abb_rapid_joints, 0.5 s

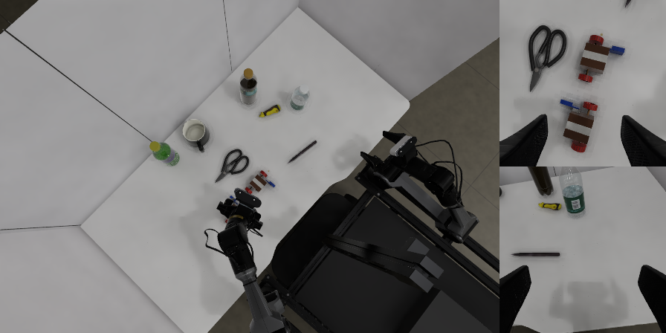R joints 2 -2 -28 -2 65 9, 101 -309 181, 85 -2 -53, -9 -99 -12, 100. L joints -27 80 -69 -13 63 54, 277 132 167, 19 -34 -92, -95 -29 -9, 69. Camera 245 132 1233, 10 -10 -99, -73 -69 0
T_ROB_R: MoveAbsJ [2.1,-1.9,-27.8,-1.7,65.1,9.5], vmax, fine, tool0;
T_ROB_R: g_MoveTo 99.8;
T_ROB_L: MoveAbsJ [-27.2,80.4,-68.8,-13.3,62.9,54.2], vmax, fine, tool0;
T_ROB_L: g_MoveTo 68.6;

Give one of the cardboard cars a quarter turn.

T_ROB_L: MoveAbsJ [-31.8,94.6,-76.5,-16.1,63.5,63.1], vmax, fine, tool0;
T_ROB_L: g_MoveTo 67.9;
